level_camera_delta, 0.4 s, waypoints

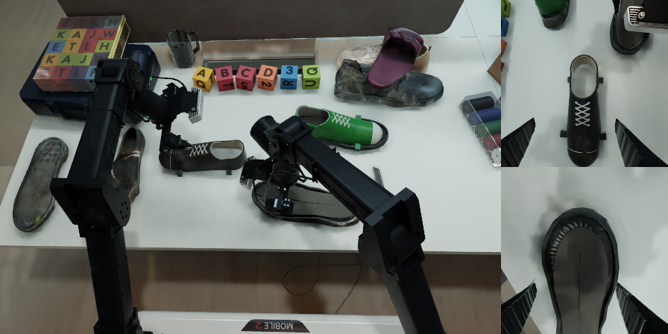R 30 798 350, -4 100 -4, 22 5 98, 86. L -187 702 479, 54 84 5, -3 8 -100, 87. Camera 853, -6 88 47, 100 6 0

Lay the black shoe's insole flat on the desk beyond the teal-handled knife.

R497537501498500495502 L500500500500500500501
